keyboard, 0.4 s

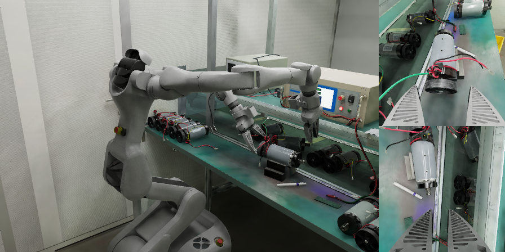R 564 571 1413, 27 93 24, 71 -36 61, 35. L 369 690 1595, 55 78 -29, -65 19 -74, 119. Base. Camera 815, 0 34 94, 100 0 0

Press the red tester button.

R> d10 r43 s5 i1 e3 l7 x13 L> a1 f2 w3 k7 e1
